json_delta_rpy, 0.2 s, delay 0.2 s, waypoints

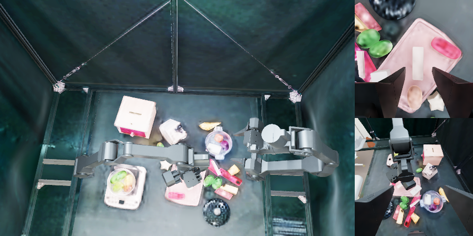R 23 -239 345, 12 76 -64, 99 -17 -1, 86. L -38 -74 75, -23 -11 -97, -43 90 0, 46. Camera -272 -47 1349, 37 1 -93, 2 -100 -1

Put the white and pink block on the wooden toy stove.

{"right": {"position": {"x": 0.3, "y": 0.5, "z": 0.6}, "rotation": {"roll": 0.0, "pitch": 0.0, "yaw": -0.1}}, "left": {"position": {"x": -8.9, "y": -4.7, "z": -43.2}, "rotation": {"roll": -0.1, "pitch": -0.2, "yaw": -0.6}, "grip": 0.51}}
